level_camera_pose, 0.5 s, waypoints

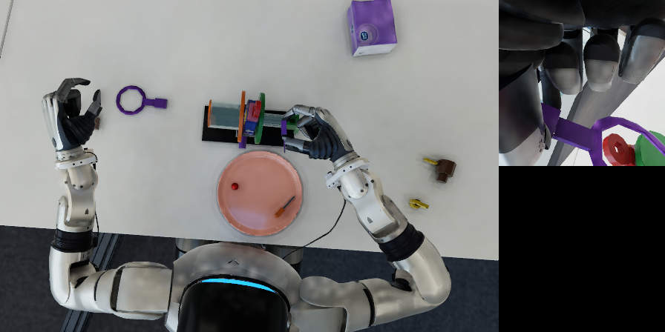R 61 649 144, -93 36 4, -2 6 -100, 21, tips -11 -81 123, -12 -114 123, -1 -82 78, 13 -84 74, 29 -88 66. L -264 633 211, 71 -4 70, -59 -57 57, 15, tips 22 76 131, 19 104 130, 20 80 83, 32 82 74, 44 86 63. Camera 899, 0 99 12, 100 0 0
R515662286407536504498506400021t500500500i500500500m500500500r500500500l500500500 L434658303571496570441443557015t500500500i500500500m500500500r500500500l500500500

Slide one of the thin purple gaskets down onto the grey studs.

R511660296403523507493502400000 L434658303572497570442443558019t500501500i500499500
